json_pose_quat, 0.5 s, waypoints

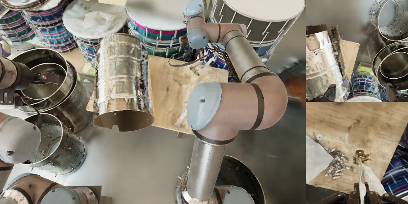R 692 -277 196, 0 -34 -94, 100 1 -1, 11. L 373 360 433, 49 -1 -87, 1 100 -1, 87. Camera 4 -4 954, 48 -1 -88, -1 -100 1
{"right": {"position": [0.692, -0.277, 0.196], "rotation": [0.120, 0.693, 0.701, -0.122], "gripper": 0.011}, "left": {"position": [0.373, 0.360, 0.433], "rotation": [0.253, 0.003, 0.967, -0.004], "gripper": 0.087}}

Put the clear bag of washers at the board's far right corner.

{"right": {"position": [0.712, -0.416, 0.199], "rotation": [0.162, 0.374, 0.911, -0.067], "gripper": 0.000}, "left": {"gripper": 0.088}}
